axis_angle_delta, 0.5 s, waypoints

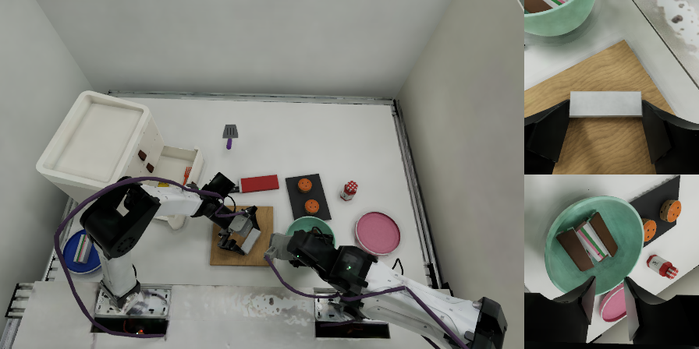R 153 -199 118, 55 17 -82, 84 -13 53, 33. L 180 -15 35, -44 -78 -45, -87 49 1, 82. Camera -89 -42 963, 47 0 -88, 3 -100 2

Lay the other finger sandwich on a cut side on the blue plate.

right position: 0.0 0.0 0.0; gripper: 3.3
left position: 0.0 0.0 0.0; rotation: -0.69 -0.42 0.59 0.1; gripper: 7.4
